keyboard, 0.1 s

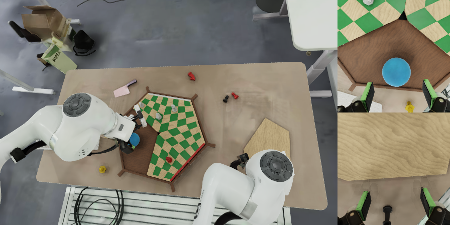R 141 837 39, 0 100 -1, 36 -1 -93, 82. L -309 742 183, 0 100 0, 43 0 -90, 82. Camera 853, -18 92 35, 98 19 0

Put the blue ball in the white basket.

L> f13
